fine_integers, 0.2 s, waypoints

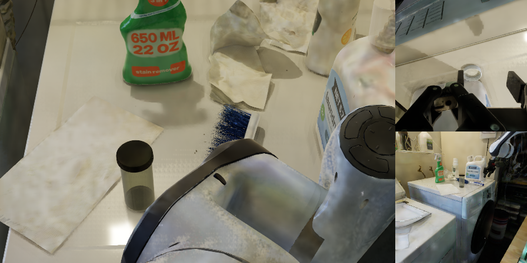R 547 -222 69, 34 -8 -94, 18 98 -2, 57. Camera 83 -93 756, 66 9 -74, 15 -99 1
54673,-22208,6855,2440,27739,-774,5750

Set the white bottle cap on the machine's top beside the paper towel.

56362,-23144,6910,2441,27318,-633,5793
